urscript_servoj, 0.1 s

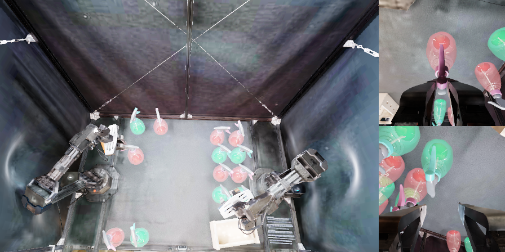R joints 36 -13 15 -22 91 -88, -89 -192 238, 35 17 -92, -54 84 -5, 41. L joints 63 -37 39 -20 78 -121, 147 307 211, 0 -38 -93, 100 8 -3, 10. Camera -229 8 1245, 44 -2 -90, 2 -100 3
servoj([0.6225, -0.2250, 0.2548, -0.3909, 1.5962, -1.5348]) # right
rq_move(86) # right
servoj([1.0959, -0.6518, 0.6759, -0.3435, 1.3641, -2.1087]) # left
rq_move(213) # left

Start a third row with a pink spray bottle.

servoj([0.4678, -0.0673, 0.0194, -0.3859, 1.6139, -1.7619]) # right
rq_move(83) # right
servoj([0.8224, -0.5652, 0.5833, -0.3487, 1.3618, -2.1631]) # left
rq_move(255) # left
